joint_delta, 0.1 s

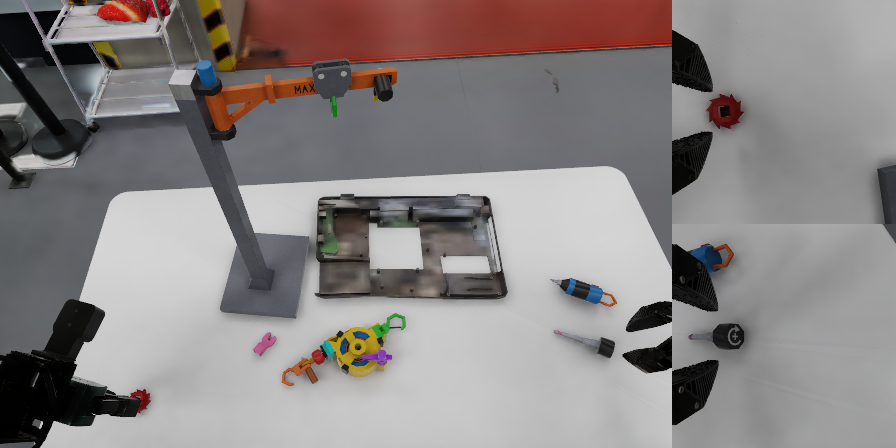R joints -10 -52 2 -87 -165 -24 -81, 425 -451 61, 15 31 -94, -90 44 1, 48. L joints -28 86 -44 -113 98 57 21, 337 398 56, 21 -6 -98, -27 -96 0, 39. Camera 144 -2 845, 56 5 -82, 1 -100 -5

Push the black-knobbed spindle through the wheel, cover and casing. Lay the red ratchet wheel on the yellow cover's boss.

R494506509511503505507501 L502487498512506495516502
